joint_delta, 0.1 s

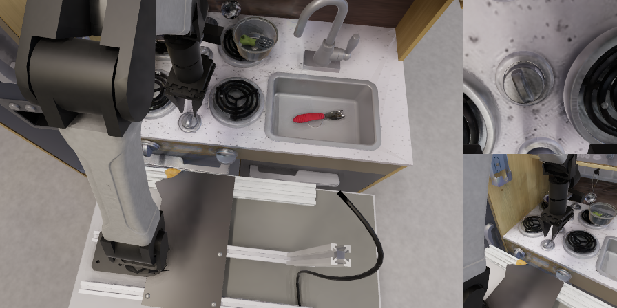R joints -4 116 70 -42 0 7, 312 -16 102, 3 0 -100, -18 -98 0, 28. Camera -4 -143 703, 35 3 -94, 10 -100 0

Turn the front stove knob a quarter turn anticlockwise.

R499503480507499499501
